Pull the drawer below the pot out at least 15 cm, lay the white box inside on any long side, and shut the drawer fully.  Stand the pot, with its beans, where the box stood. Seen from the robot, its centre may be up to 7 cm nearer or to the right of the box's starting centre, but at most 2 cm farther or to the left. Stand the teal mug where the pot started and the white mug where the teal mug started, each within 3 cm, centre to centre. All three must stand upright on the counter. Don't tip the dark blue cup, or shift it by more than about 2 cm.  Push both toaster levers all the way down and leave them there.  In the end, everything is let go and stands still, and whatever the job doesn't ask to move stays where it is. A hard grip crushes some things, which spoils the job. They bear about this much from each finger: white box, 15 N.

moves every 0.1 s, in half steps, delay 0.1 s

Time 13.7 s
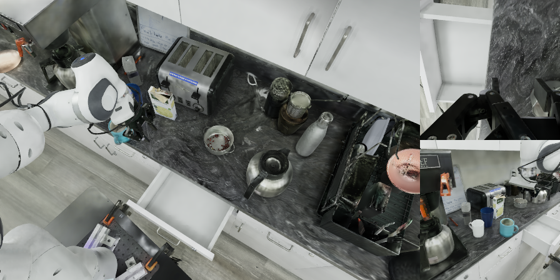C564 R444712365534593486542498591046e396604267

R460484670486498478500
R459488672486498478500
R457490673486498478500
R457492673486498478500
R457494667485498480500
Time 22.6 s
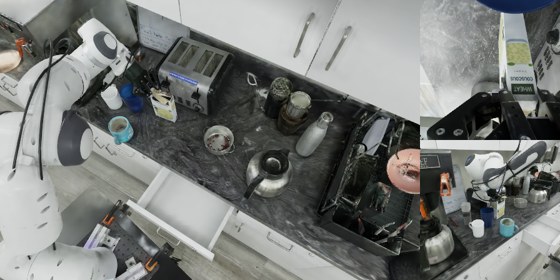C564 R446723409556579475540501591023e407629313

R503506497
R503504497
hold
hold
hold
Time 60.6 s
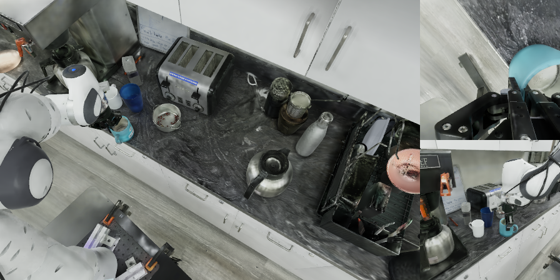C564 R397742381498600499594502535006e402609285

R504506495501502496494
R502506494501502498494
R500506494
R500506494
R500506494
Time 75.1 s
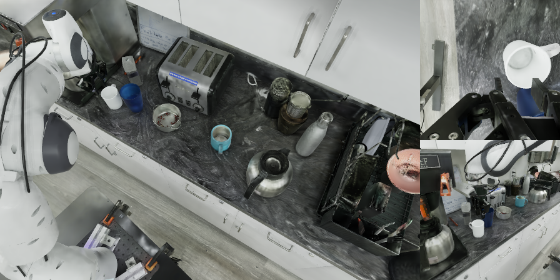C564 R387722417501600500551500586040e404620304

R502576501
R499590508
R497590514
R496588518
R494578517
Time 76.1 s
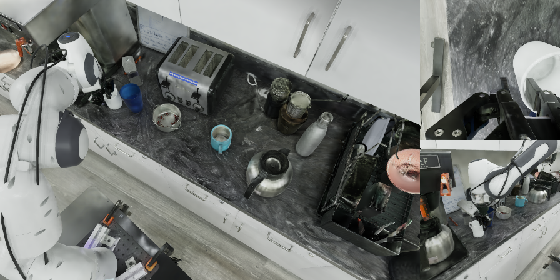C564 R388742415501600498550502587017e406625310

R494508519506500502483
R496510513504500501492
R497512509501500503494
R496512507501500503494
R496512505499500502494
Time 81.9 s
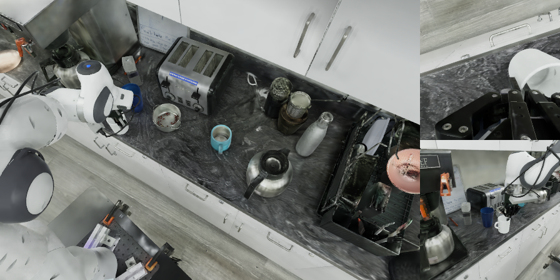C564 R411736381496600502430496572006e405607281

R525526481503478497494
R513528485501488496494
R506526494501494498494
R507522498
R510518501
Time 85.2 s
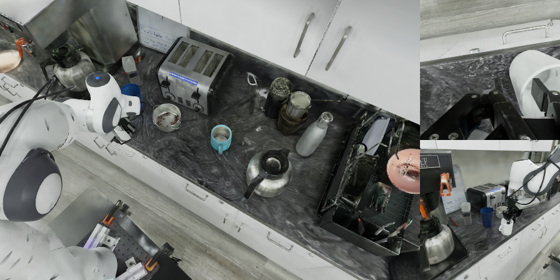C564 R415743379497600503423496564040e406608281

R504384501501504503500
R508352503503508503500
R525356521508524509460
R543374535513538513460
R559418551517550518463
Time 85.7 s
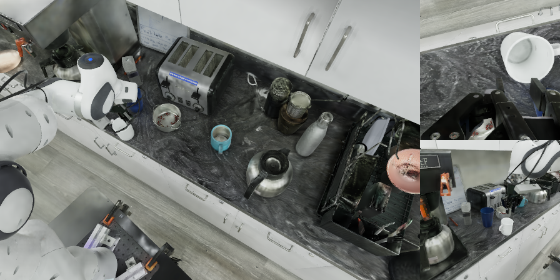C564 R418720384497600509431492572027e400605274

R568454561518560523473
R569480570518564527483
R568492580520566528492
R568496588523566527500
R566496592523566527500
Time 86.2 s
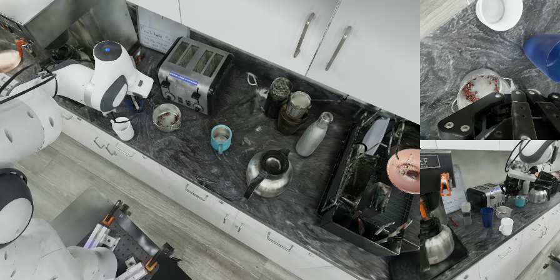C564 R432712395493597524466475591000e402605274

R568496592525566527500
R568494592525568527500
R571494591525568527500
R573492592525568527500
R566494585523562527500
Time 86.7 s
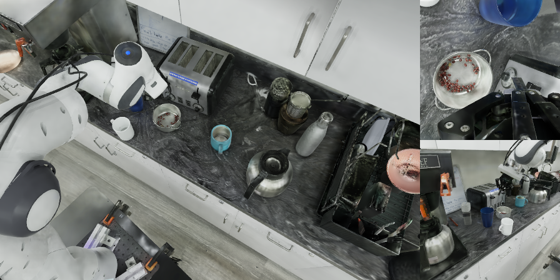C564 R445708410496591541509459591000e410608280

R560496579521556524500
R542502563515542520500
R530506550511532516500
R516508535507520511500
R509508522504512508500
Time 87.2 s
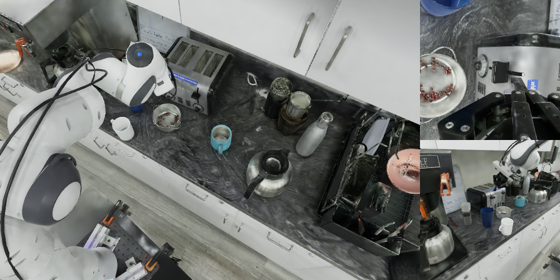C564 R453706420499586551536453581000e415611285

R504510514503506505500
R503510509
R504512508
R504512508
R502510507
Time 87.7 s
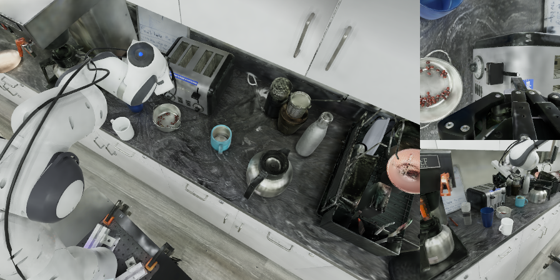C564 R454707421499586551538453579000e416611286

R502508507
R501504504
hold
hold
R498496499
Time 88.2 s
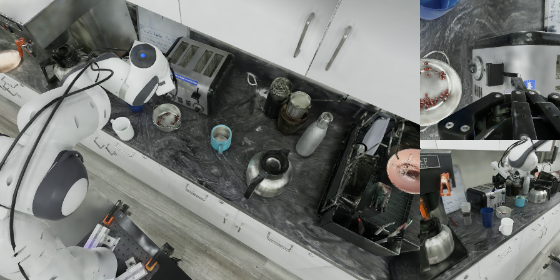C564 R454708422499586552539453579000e417612287

R499496497
hold
R499498496
R499498496
R499498496
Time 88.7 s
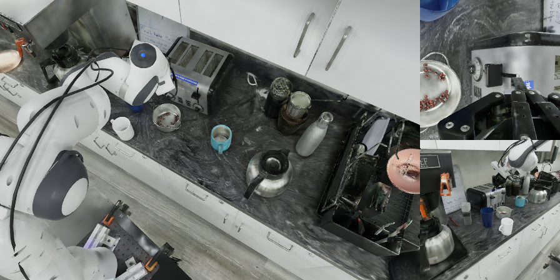C564 R454707422499585552539453579000e417612287

R499500496
R499498496
R499500496
R499500496
R499500496
R499500496
R499500496
R499500496
R499500496
R499502496
R499502496
R499502496
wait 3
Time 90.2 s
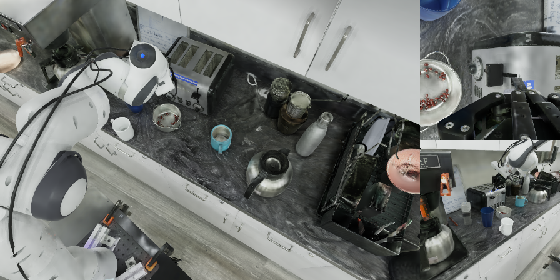C564 R454708422499586552539453579000e417612287

hold
R495520503
R490540505500496500500
R490556505
R494564511
R497570516
R497572520
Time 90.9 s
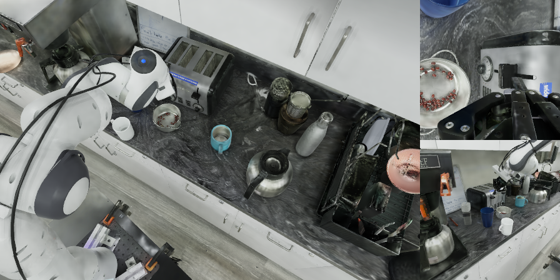C564 R453715420498586550538454580000e418613288

R497574520
R497576520
R497576520
R497576520
R497568520
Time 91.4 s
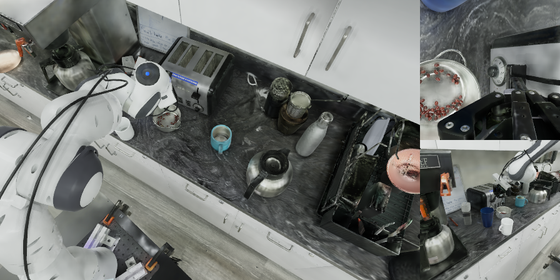C564 R453727420498586551538454580000e422617292

R499562521
R499544521
R499528521
R502492513
R504460506
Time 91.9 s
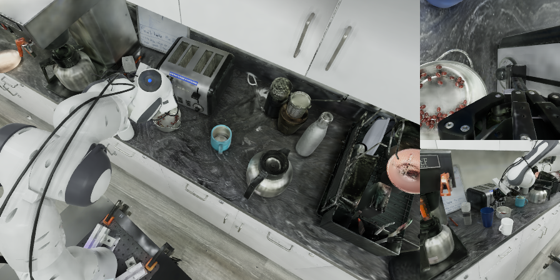C564 R453732420497586551538454580000e424618293

R523422495
R542388480
R566374467
R582372458
R592398457
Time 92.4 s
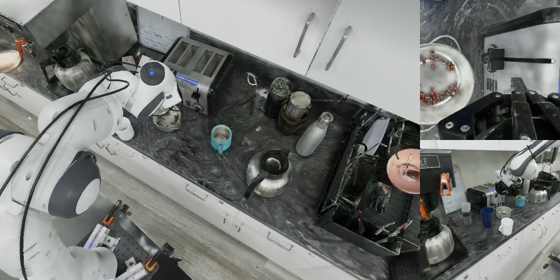C564 R462715416499585552538452579000e421614287

R598426459
R600460466
R600482472
R577512486
R555534499
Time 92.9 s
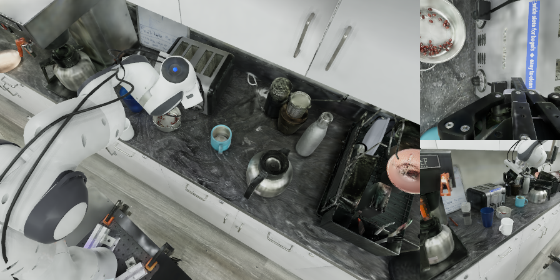C564 R481706406500586551538453580000e421611280

R528552511
R514560522
R511560525
R511560525
R509562524e533528532
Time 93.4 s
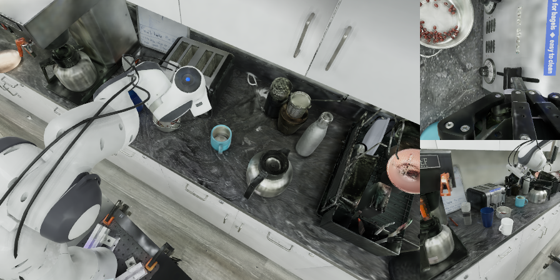C564 R483715404498587550538454581000e426613282

R507566523e533530532
R505570523
R506572521
R506572519
R506570519
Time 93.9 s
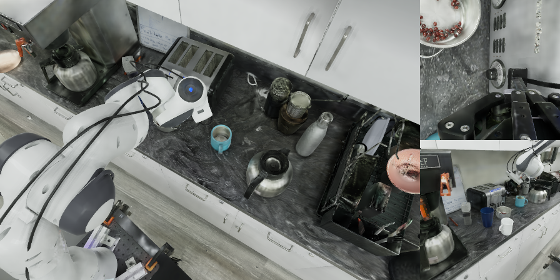C564 R483726405497586551538454580000e431617285

R506562519
R506554519
R506538519
R506524519
R506518519
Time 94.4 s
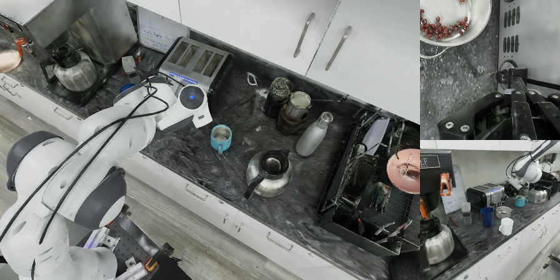C564 R483732405497586551537454581000e433619287

R506518519
R506518519
R506518519
R506518519
R506518519
R504494512
R500468506
R487434494503502499540
R473404478503502499540
R449394458500500500540
R430396439498500499540
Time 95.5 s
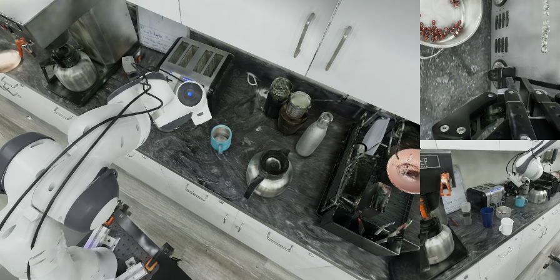C564 R482722405498585552538452579022e427615284

R425412428498500499540
R427426427496500499540
R443448437496500499540
R460464451496500499540
R477482467498500499530
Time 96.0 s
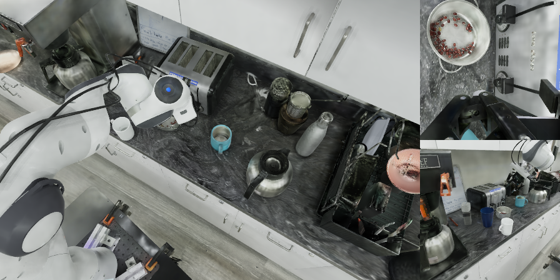C564 R470708395498585552538452579067e412607275

R489494482497500501521
R496500492499498502512
hold
hold
R499498504
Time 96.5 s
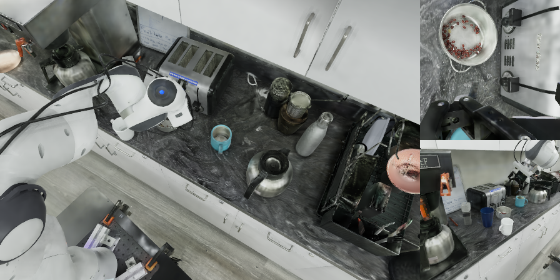C564 R469708392498586552538453580088e408605272

R499498504
R500496506
R500496506
R503496505
R503496505
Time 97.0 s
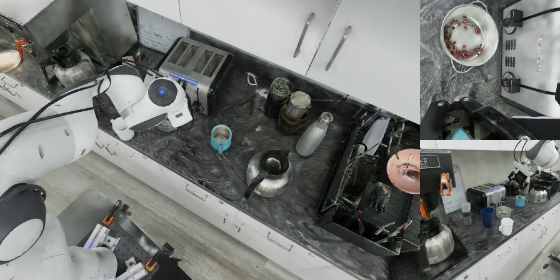C564 R469708392498586552538453580088e408605272

R503498505
R501498504
hold
hold
hold
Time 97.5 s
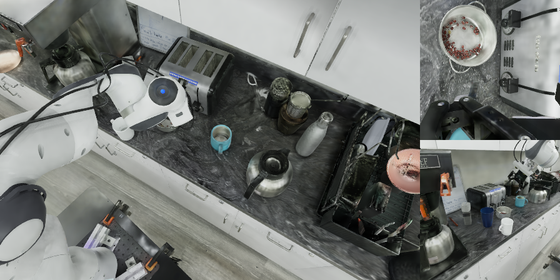C564 R469707392498586552537453580088e408605272

hold
hold
hold
hold
hold
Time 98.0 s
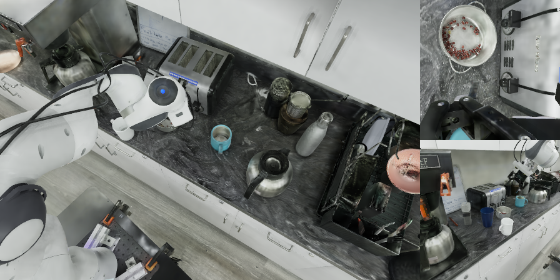C564 R469707392498586552538453580088e408605272

hold
hold
hold
hold
hold
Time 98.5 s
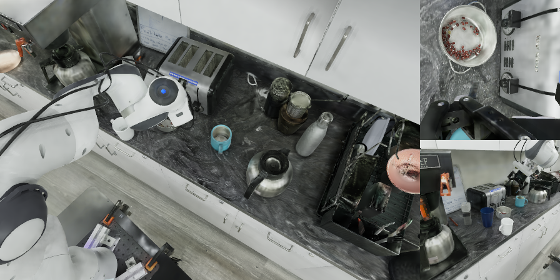C564 R469707392497585552538453580088e408605272

done
